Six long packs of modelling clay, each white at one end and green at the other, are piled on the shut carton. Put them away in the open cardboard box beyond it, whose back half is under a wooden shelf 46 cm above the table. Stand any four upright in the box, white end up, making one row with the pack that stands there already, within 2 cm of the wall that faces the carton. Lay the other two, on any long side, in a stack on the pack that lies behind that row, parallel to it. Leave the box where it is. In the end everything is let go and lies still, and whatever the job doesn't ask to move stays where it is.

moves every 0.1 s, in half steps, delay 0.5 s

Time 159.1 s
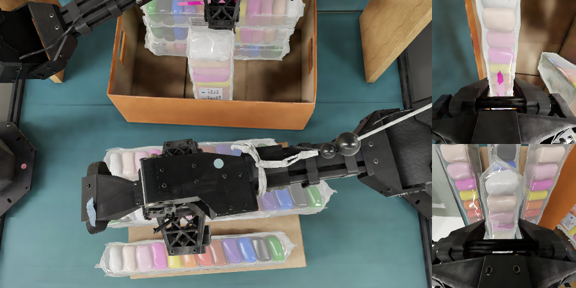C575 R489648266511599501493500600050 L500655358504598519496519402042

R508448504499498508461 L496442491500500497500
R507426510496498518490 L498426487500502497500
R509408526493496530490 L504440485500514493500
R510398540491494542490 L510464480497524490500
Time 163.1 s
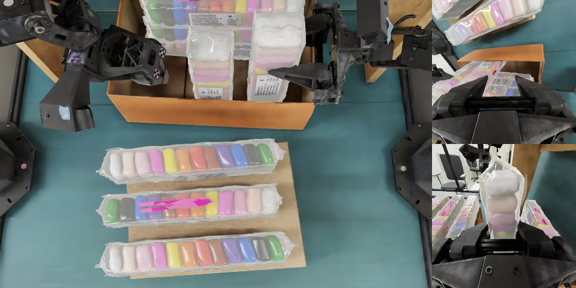C575 R516636321401515505504495600039 L469637311539592501413537533063

R499514496 L516522434510532510500
R499514496 L512522439509528508500
R499514496 L512522432509530508500
R499514496 L513524431512534509500
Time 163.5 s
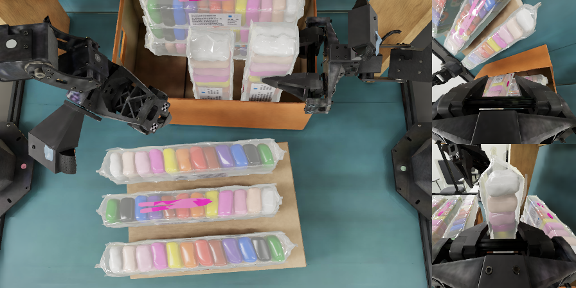C575 R515640321401513507507499600039 L472636297538593499424532557063

R499510496 L513524436509528508500
R502506499 L511524430510530507500
L511526427513534508500
L508526437512528509500
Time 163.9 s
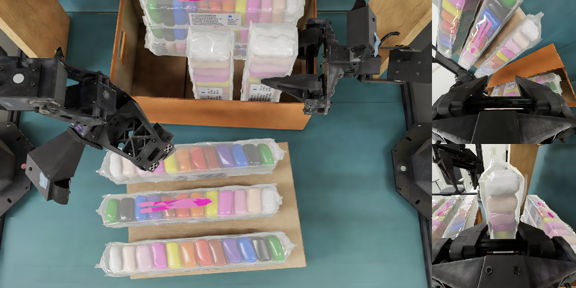C575 R514641321401513507507500600040 L474637288536593499434526570063

L509528431512530509500
L508530427513534508500
L507526438510528507500
L506530431510530507500
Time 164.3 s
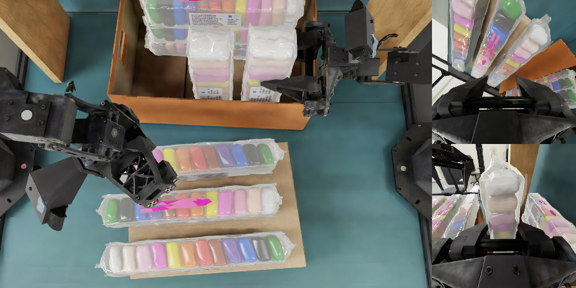C575 R514642320401513506506501600040 L477638277535594499449520583063

L507530435512528509500
L504532435513528508500
L500526456508518507500
L500526466506514505500
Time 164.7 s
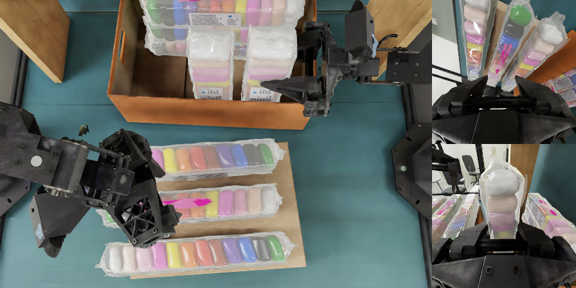C575 R514642320401514506506501600040 L479640265533594499465514593063

L499526468506514505500
L498526467508516507500
L497524465506514505500
L498524474506510505500
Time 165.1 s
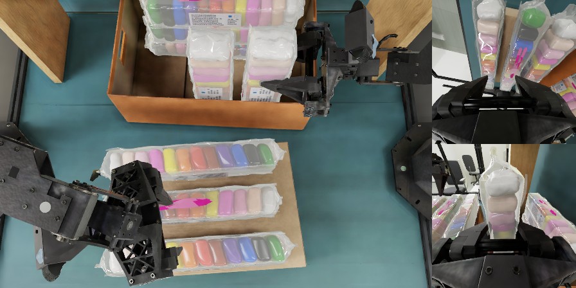C575 R514642320401514506506501600040 L480642256532595499478508597063

L498522477506510505500
L496522478505510506500
L497522480504508505500
L497522480505508504500
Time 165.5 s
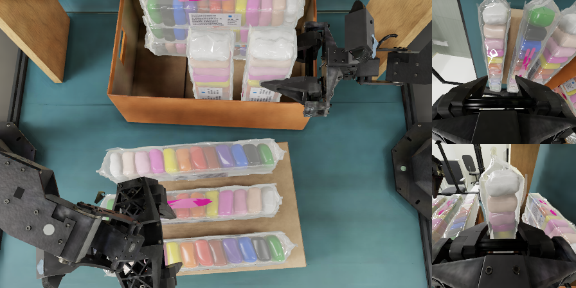C575 R514642320401514506506501600040 L481643251531595499486505599063

L495520484504506505500
L496518488504504505500
L495516494504502505500
L496516495
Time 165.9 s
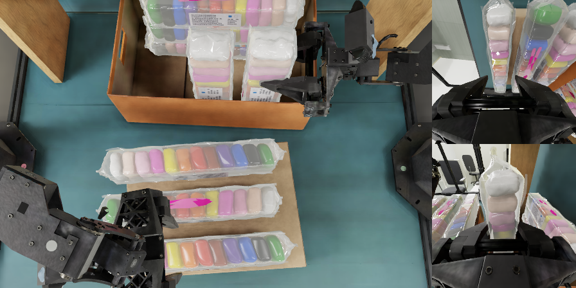C575 R514642320401514506506501600040 L481644248531595500491503599063

L495516494
L495518494
L496512495
L496508498
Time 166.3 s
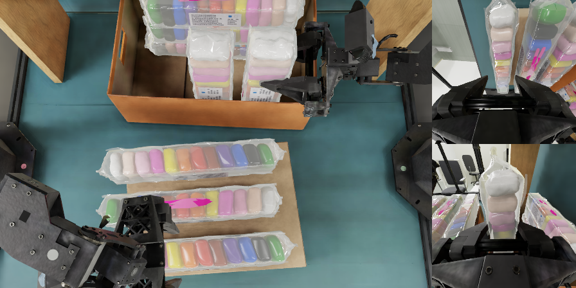C575 R514642320401514506506501600040 L481645246531595500493502600063

L497504500
L498504501
hold
hold
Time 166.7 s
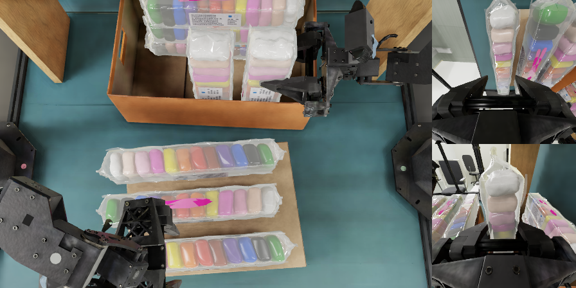C575 R514642320401514506506501600040 L481646246529596501494501600063

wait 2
R493500498 L496512501
R488500497 L494522502
R481502494499500498490 L490542500501500504500
R476504491502500499490 L488558501
R478504494 L488570501501498504500
R483510497 L490574500
R490506503 L494550499
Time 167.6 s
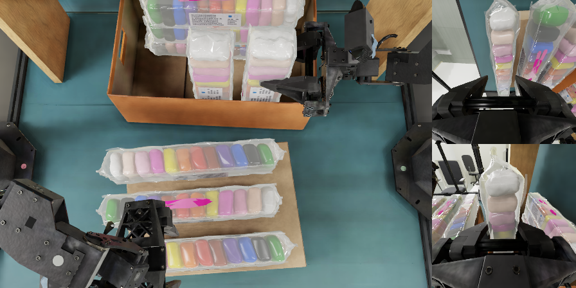C575 R514643321401514506507501600040 L481648246529596501494501600063

R493504500 L496526501
R496504501 L498512504
R497506500 L498510504
R497504500500500497525 L498510504500498503460
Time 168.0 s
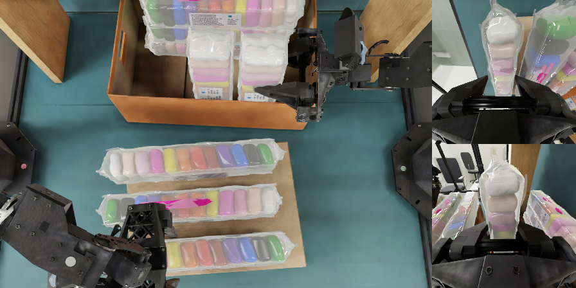C575 R512645319401515507507501600040 L479659246527596502494500600063

R497504500500500497525 L498508504500498503460
R496500498500500497521 L498506504500498503460
R495496496 L498504504500498503460
R503492498 L498492504500498503462
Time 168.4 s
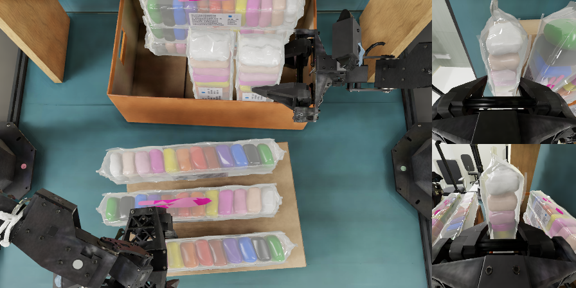C575 R511646319401514507507501600040 L479662245527596501494500600063

R509486498 L498478504498498501462
R522480499 L498450504494494499462
R532480499 L501420502488492494490
R531486502 L506414501488490491490
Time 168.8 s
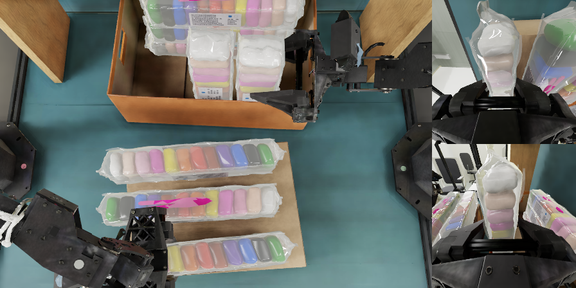C575 R511647319401516507508501600064 L479662245527596501494500600039

R536486498 L505404504483488487490
R542488496 L502398503478482487490
R542486496 L500398507475480486490
R545490484500498490500 L495398514472478486490
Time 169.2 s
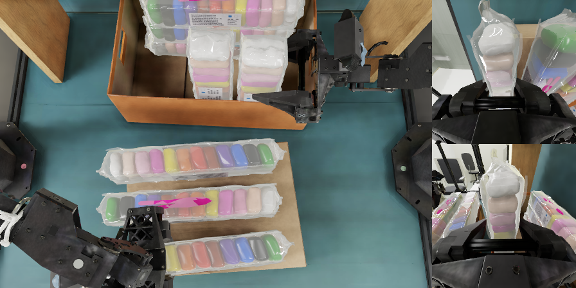C575 R513644319401515506507501600064 L477659245523597501492501600039

R549492472499496486500 L490396517469474485490
R538496477501496487500 L492416516475480486490
R529504459501494482500 L485426521475478489490
R524510438498490474500 L479428525470472490490
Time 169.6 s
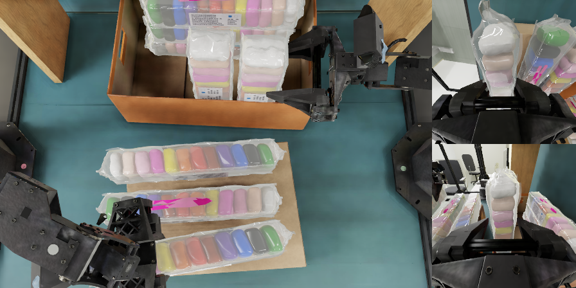C575 R519641318401514506507501600064 L476647246527596493484511598039

R515508447500490480500 L482446523477478492490
R500510446503490480500 L481450529475476493490
R489512444501490477500 L475452533472472496490
R469506434499486476500 L468448541466468495490
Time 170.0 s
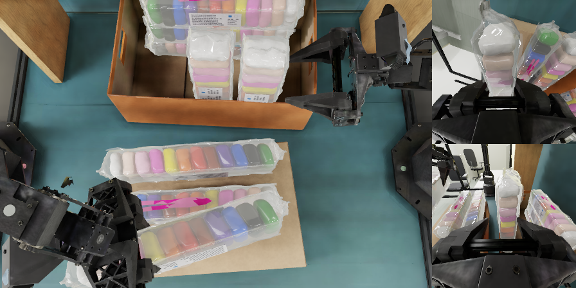C575 R525639313402522504504503600064 L474634248533593483473526593039

R455498439503486478500 L467450546464466494490
R445500449505488479500 L466460545465464496490
R441502454505488479500 L464464546465464496490
R439504461507490480500 L466468545465466496490
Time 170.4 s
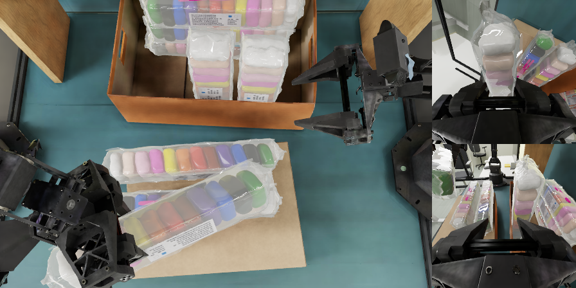C575 R527642302407536496498506600064 L469627253538589475460540583039

R440504465507492480500 L468472544465464496490
R438500466509494481500 L472480543464464499490
R439498468509494481500 L476482542464464499490
R440492469511494482500 L482486543464464499490
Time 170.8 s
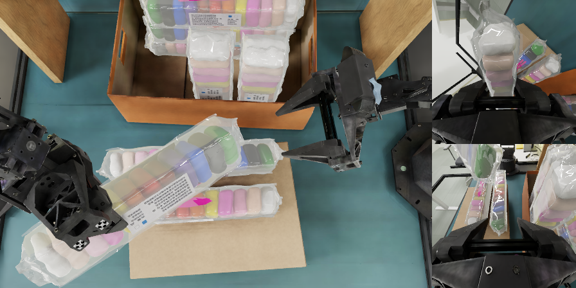C575 R520644291413548488491510599064 L463621260544584467448554566039

R441488471513496481500 L486486542465462496490
R444486467513500481500 L492488543465464496490
R447486462513502481500 L498490544465464496490
R454488457514502485500 L503494548463464497490
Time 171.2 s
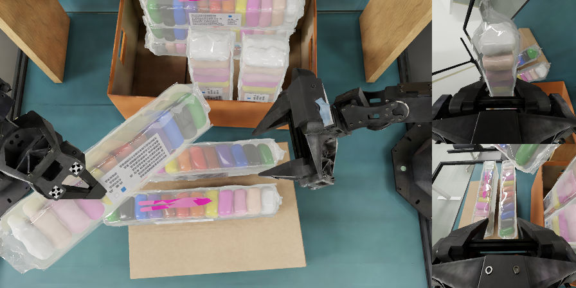C575 R510647283424563484489512599064 L456618269553575461436566540039

R457490455514502485500 L508494548463462497490
R462494458512502489500 L513496552465462496490
R466494460511502492500 L516498553464464494490
R470492470509502496500 L523502558464464494490
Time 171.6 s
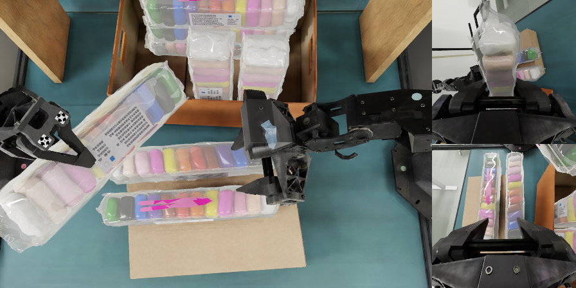C575 R502648277436576488491509599064 L454616277562567459431572512039

R475490476506502498500 L528504561464464494490
R481484487 L532510564462464496490
R484482495502500506500 L534516567462466496490
R486478498502500509500 L537520570462464496490
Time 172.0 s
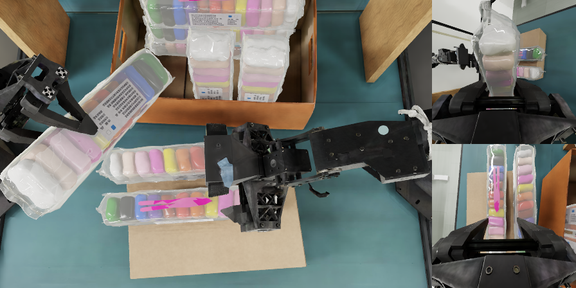C575 R497651270446584494495503600064 L454617285572558461433572484039

R487478499502500509500 L535522571462466496490
R489478498499500508500 L534524570462466496490
R489478495499500508500 L534528570461466494490
R489480498499500508500 L532532564461466494490
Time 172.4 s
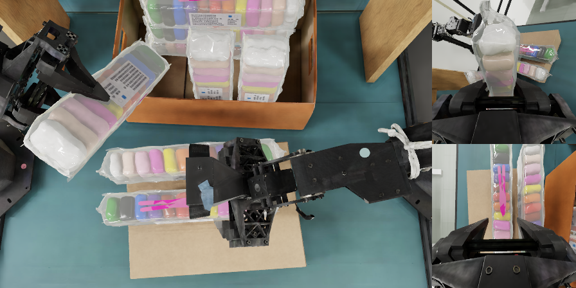C575 R495652267450586497495501600064 L459619296580549466440568456039

R493486498 L529534560462466496490
R497490500 L527536554462468496490
R499492498 L524538549462470496490
R500492500 L522538543461470494490
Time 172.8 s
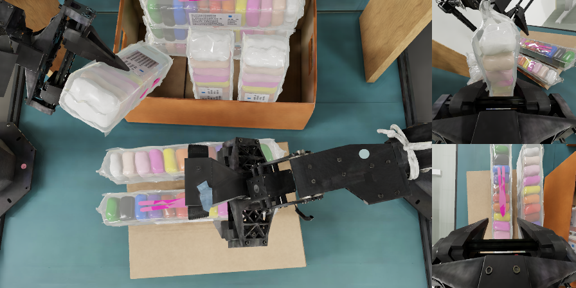C575 R495651267448586498496500600064 L464624307587541473453556432039

R501494502 L520536535461470494490
R500496500 L514524522473480497490
L513522515476484498490
L513522511473484497490
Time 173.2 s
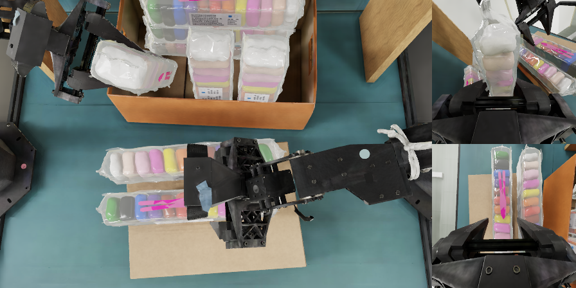C575 R494650267447585497496500600064 L469631316592535482468540414039

L515524507473486497490
L511514502482490496490
L510510500485492496490
L510510500486492498490
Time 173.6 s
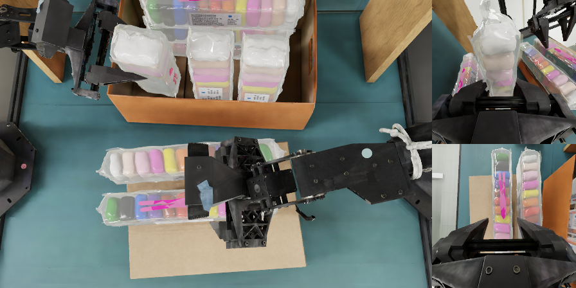C575 R494650267446584497496500600064 L471636320594532488480525405039

L510514500484492499490
L509514498484492499490
L509512498485492496490
L509512496486494498490
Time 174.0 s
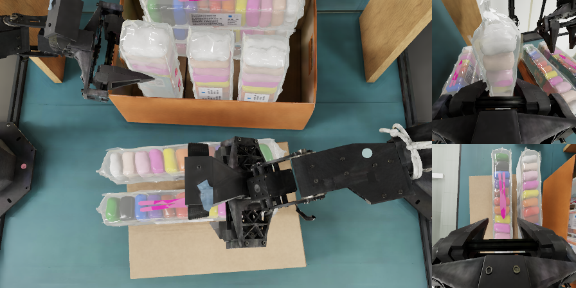C575 R494649267446584497496500600064 L472640321595529492488512401039

L508506497490498497490
L505500496
L503496498
L502494499
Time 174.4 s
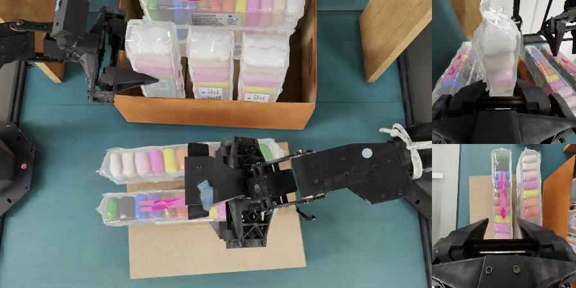C575 R494649267446584497496500600064 L473643322595529494493505400039

L502496499
L503496498
L502496499
hold
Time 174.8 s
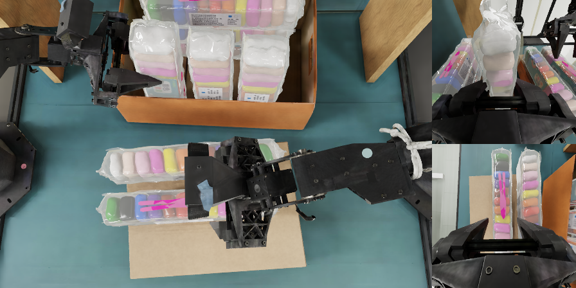C575 R494649267446584497496500600064 L474644322596529495495500400039

hold
hold
hold
L504500499
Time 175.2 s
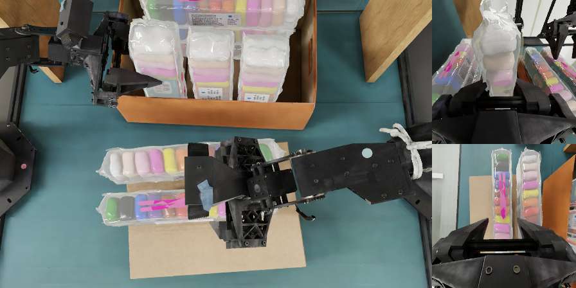C575 R494649267446584497496500600064 L474644321596528495495499400039

L508500497
R502508499 L516500495
R501518494 L523502491
R501538494 L524504495503500498490
R504562495 L521504495
R508584497502498493500 L514510499
R508590497502498493500 L510512500
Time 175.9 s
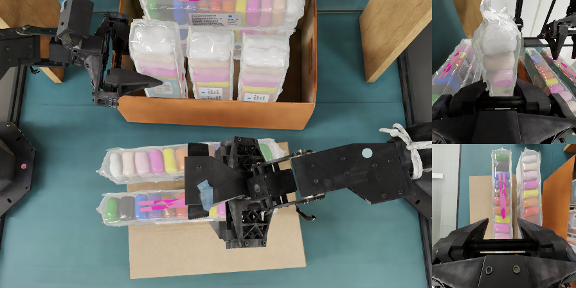C575 R494649267446584497496500600064 L475645321596528495495499400039

R507570500502500493500 L506510501
R508548501501500494500 L504506499
R508534501501500494500 L502504496
R510534503502500493500 L502506496
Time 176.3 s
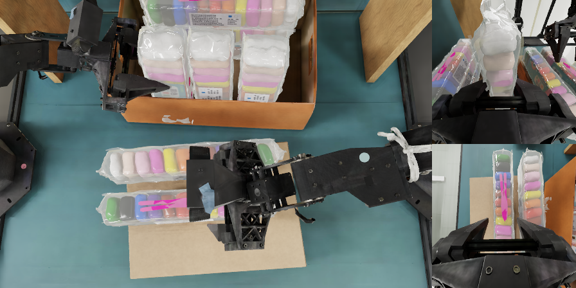C575 R493654266444583497495501600064 L478647320596527495495500400039

R510532503502500493460 L500504497498500501526
R511532505502500493460 L499502496500502503526
R510530503501500494460 L499500496500502503522
R510526503501500494460 L499496496
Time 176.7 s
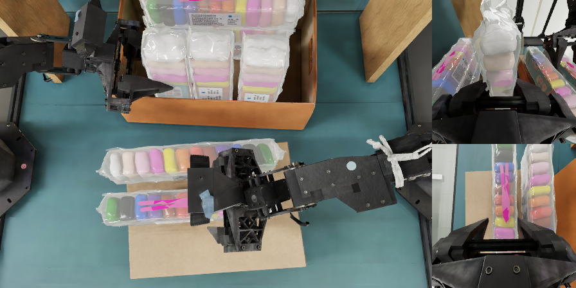C575 R492659265444583497495501600064 L479648321596527495495501400039

R510518503500500493461 L496494498
R512510503501500492461 L493490500
R510486503500500493461 L482486503
R510466503501500494490 L472482503
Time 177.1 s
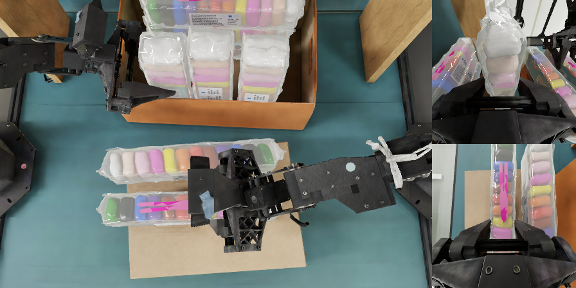C575 R492660266444582497495500600039 L479648320596527495495500400063

R504448502 L466482505
R500438500 L466486505
R498440501 L471490504
R498458501 L480496503
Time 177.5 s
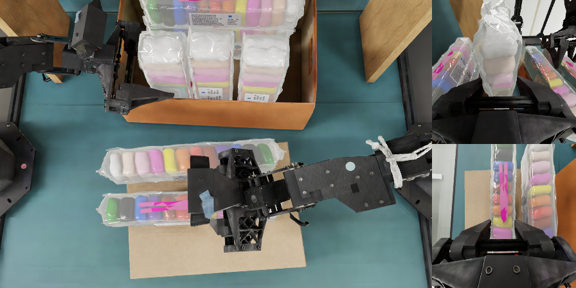C575 R493660266446584497495500600039 L478647319596527494493501400064

R497466502 L482498503
R496466501 L482498503
R496466501 L481496504
R498466501 L481498504
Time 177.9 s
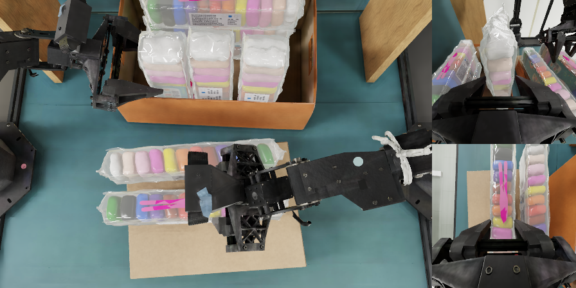C575 R494653266448585498496500600039 L473644320596527494493501400064

R498468501 L482498503
R498470501 L482500503
R498470501 L484500505
R498474501 L485500503
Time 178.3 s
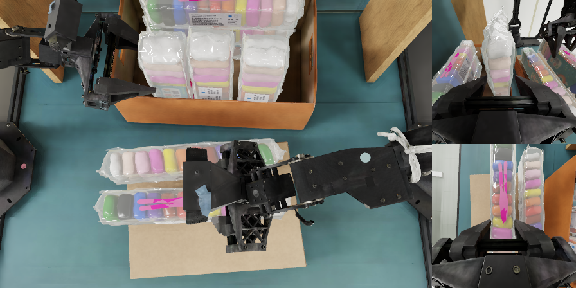C575 R494649266448585497496500600039 L471642320596527494493501400064

R498480501 L489502505
R497486502 L494506505
R497486502 L495508504
R497486502 L495506504
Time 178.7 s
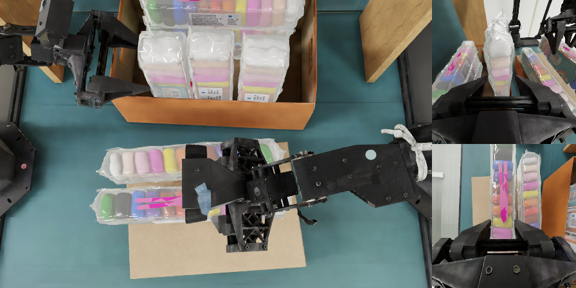C575 R494646266448585498496500600039 L469641320596527494493501400064

R498490501 L495506504
R500494500 L495506504
L497504502
hold
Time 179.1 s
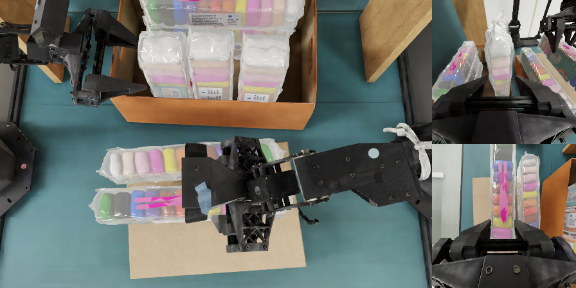C575 R494645266447585497495500600039 L468640320596527494493501400064

hold
hold
hold
hold
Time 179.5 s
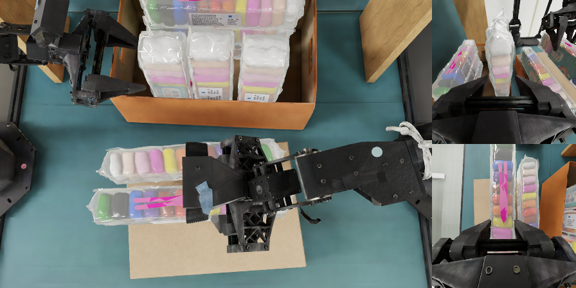C575 R494643266446584497495500600039 L467641320596527494494501400064

R505494504496504501490 L493498498500498503500
R508488507492508503490 L486498498499498506500
R519472516483516507490 L477496492499500513500
R529468523474522509490 L472496489500500517500
R537464530468528511490 L470494483501500522500
R540464530465530510490 L475492479502500523500
R541466529465530510490 L484492475503502525500
R541470529465530510490 L493488470505504524500
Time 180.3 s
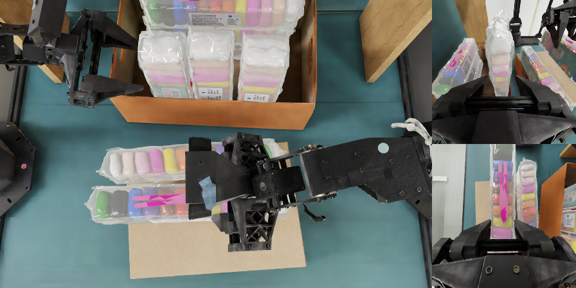C575 R495639266444582495498505600039 L465641320595531495495499400064

R540470528465528510490 L498488467505504524500
R539472529465528510490 L504486468505504524500
R537474530464528509490 L508488464507504522500
R537476530464530509490 L511488465507504522500
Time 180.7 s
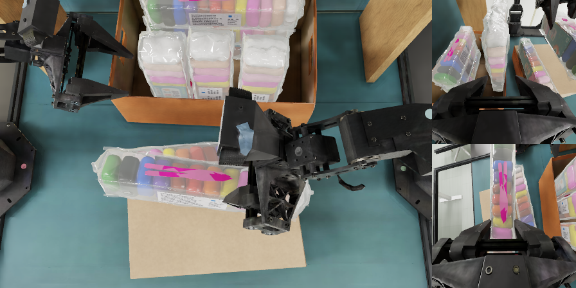C575 R501629271435575490514525596039 L459641316589544495497495400064

R537478530464530509490 L514492462507504522500
R537480530464528509490 L517492463507504522500
R535482531464528509490 L520496460507504522500
R534484532464528509490 L526498458507502522500
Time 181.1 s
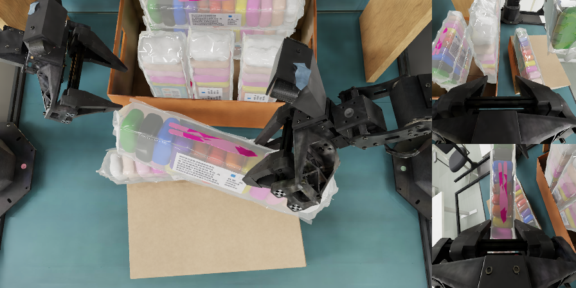C575 R508620276426566487526546585039 L458641310581558493497492400064

R532486534464528509490 L532500456508502524500
R531492532463526507490 L540502456509502523500
R529496536463528507490 L545504457509500523500
R527498537462528506490 L550506456509500523500
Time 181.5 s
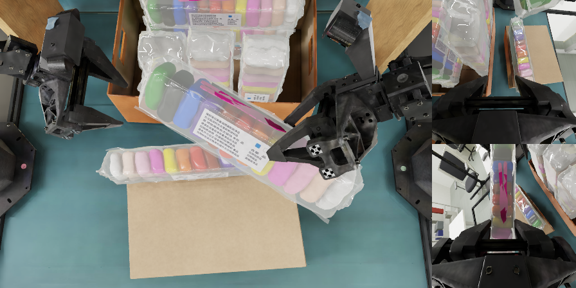C575 R515611281417555488534566567039 L459641302571570493499491400064

R527504537462528506490 L552510457510498520500
R526506538462526506490 L552512459510498517500
R524510539462526506490 L550512463509498513500
R524512539461528504490 L545508470508500511500
